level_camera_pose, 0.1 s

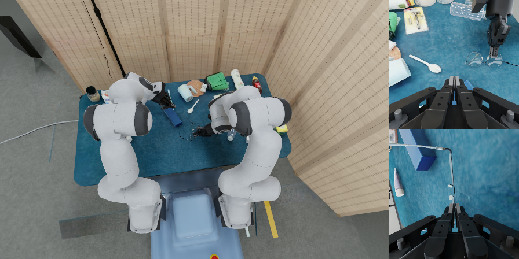R 20 1188 593, -74 67 3, 67 74 -5, 3. L -128 1068 732, 67 75 -3, -3 -1 -100, 1. Camera 1231, 1 88 47, 100 -1 0
R505797398426567503567574495003 L468767433567575497497499400001

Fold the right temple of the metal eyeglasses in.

R505798399426567503567574495000 L469768434567574498497500400000
